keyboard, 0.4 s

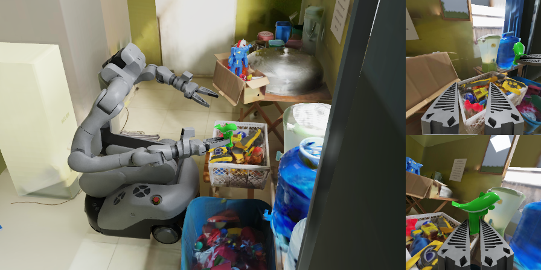R 105 962 1363, 94 1 35, 33 -30 -89, 30. L 50 954 1732, 85 25 -47, -51 12 -85, 90. Camera 1684, 0 56 83, 100 0 0

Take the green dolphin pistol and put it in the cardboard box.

R> d23 r22 w123 i5 q1 l6 x30 L> d18 r63 s33 i5 e9 l5 x10
